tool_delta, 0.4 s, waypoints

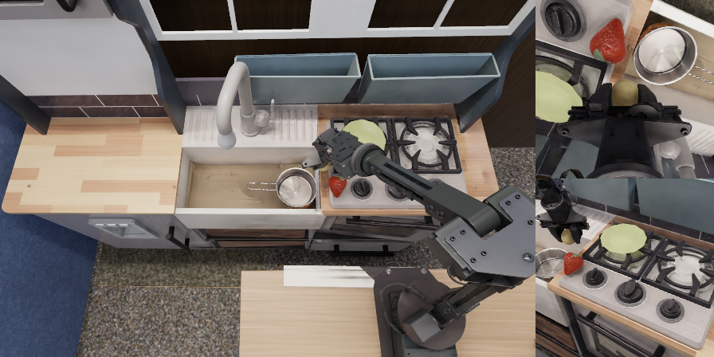R 92 651 290, -5 97 24, -95 3 -32, 31. Camera 700, -3 93 36, 100 3 0

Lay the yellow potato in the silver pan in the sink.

R508546517494501479489
